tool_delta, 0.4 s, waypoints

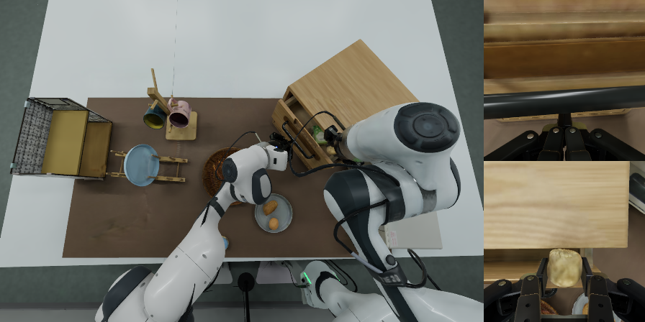R 304 535 128, 19 97 14, 57 1 -82, 38. L 205 674 190, 70 59 41, 52 -2 -86, 0. Camera 868, 1 99 16, 100 -1 0

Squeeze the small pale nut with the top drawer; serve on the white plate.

R444548433498495511462 L497501492501502502499
